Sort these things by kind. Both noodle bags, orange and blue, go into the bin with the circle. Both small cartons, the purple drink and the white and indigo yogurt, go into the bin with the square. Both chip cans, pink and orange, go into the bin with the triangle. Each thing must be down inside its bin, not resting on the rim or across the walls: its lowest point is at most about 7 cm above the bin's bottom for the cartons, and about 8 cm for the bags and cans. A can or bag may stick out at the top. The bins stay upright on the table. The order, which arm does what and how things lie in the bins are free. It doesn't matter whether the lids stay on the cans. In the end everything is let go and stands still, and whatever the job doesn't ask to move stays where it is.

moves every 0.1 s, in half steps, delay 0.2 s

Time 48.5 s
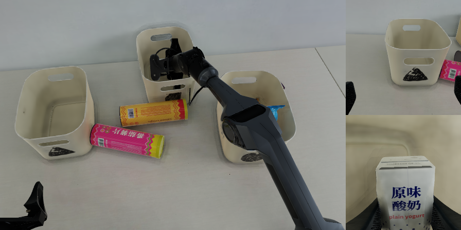C555 R495670422471571564495432573062 L416637296486529595598493517106

R505520494
R505520494
R502514496
R502508498
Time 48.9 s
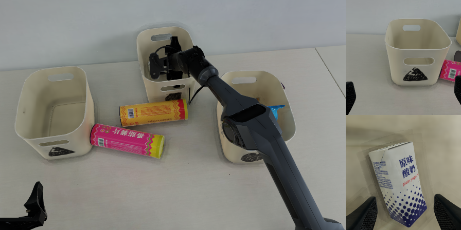C555 R495670422470570565495431573064 L416637296486529595598493517106

R502506498
R502506498
hold
hold
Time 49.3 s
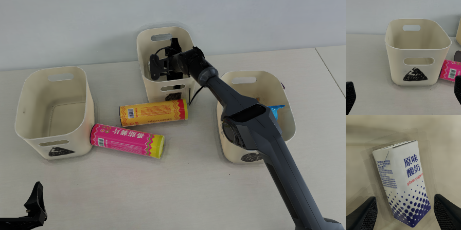C555 R495671422471571564495432573064 L416637296486529595598493517106

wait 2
R502484498498504504500
R504470496493508509500
R507454493490512515500
R509444491490516519500
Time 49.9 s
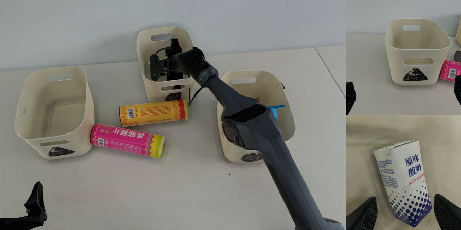C555 R496670421471571564496433574064 L416637296486529595598493517106

R511438493490518519500
R513444491488518519500
R515452489486518519500
R517450490488518519500
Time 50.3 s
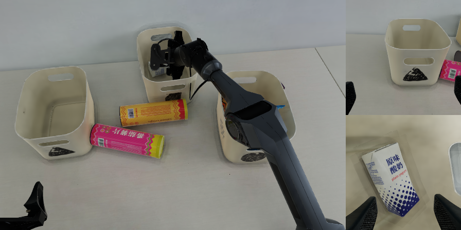C555 R497662420470571563509436576064 L416637296486529595598493517106

R519444492490520521500
R521444490488520521500
R525450488486522523500
R527454487484524522500
